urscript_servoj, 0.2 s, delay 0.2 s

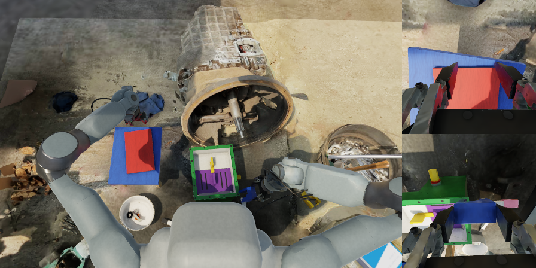R joints 33 25 -105 119 -149 26 33, 281 -186 259, -5 30 -95, -99 -12 2, 52. L joints -29 -49 94 -68 -148 40 -37, 592 317 261, 15 2 -99, 15 -99 0, 52. Camera 7 17 1583, 38 1 -93, 2 -100 -1
servoj([0.5801, 0.4433, -1.8290, 2.0772, -2.6074, 0.4602, 0.5755]) # right
rq_move(124) # right
servoj([-0.5017, -0.8601, 1.6413, -1.1932, -2.5867, 0.6961, -0.6479]) # left
rq_move(124) # left

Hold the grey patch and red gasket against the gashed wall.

rq_move(226) # right
servoj([-0.4937, -0.8598, 1.6445, -1.1916, -2.5784, 0.6898, -0.6361]) # left
rq_move(80) # left
